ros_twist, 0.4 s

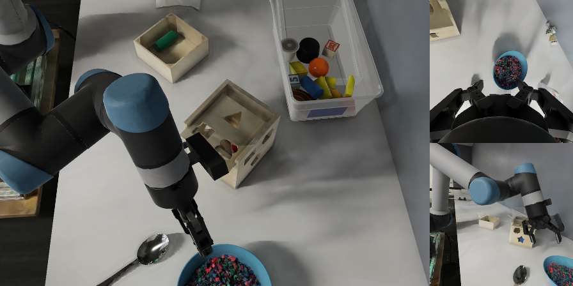R 514 -431 154, 21 -40 -89, 40 -79 46, 85. Camera 542 -604 841, 2 45 -89, 100 -6 -1

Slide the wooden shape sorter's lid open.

twist: {linear: {x: 0.031, y: 0.029, z: 0.003}, angular: {x: 0.02, y: 0.10, z: 0.24}}
gripper: {position: 0.085}
